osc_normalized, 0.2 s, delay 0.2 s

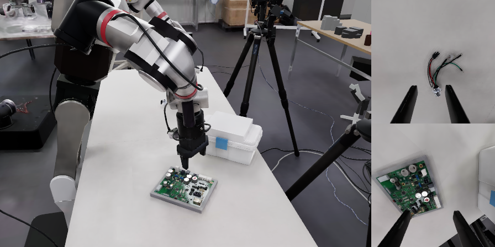R 288 -244 107, 10 2 -99, 79 61 9, 79. L 331 398 115, 4 0 -100, 1 -100 0, 49. Camera 124 -1061 749, 14 85 -51, 99 -16 0

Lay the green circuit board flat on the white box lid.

[-0.014, -0.006, 0.003, -0.040, -0.019, 0.078, -0.96, 0.000, 0.000, 0.000, 0.000, 0.000, 0.000, -0.15]
